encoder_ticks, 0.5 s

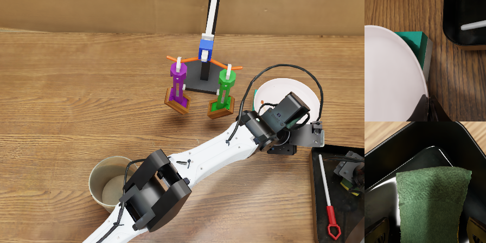R joints -38 97 46 -17 1 3, 278 -472 23, 31 -28 -91, -65 -76 1, 70. L joints -54 150 133 -32 5 41, 369 -299 66, 29 -59 -75, -92 3 -38, 3. Camera -2 -2 867, 46 -1 -89, 1 -100 1
1620,3150,2576,1858,2064,2086,70,1430,3759,3562,1681,2110,2516,3

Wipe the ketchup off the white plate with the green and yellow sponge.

1622,3151,2574,1854,2069,2088,31,1429,3757,3554,1683,2106,2512,0
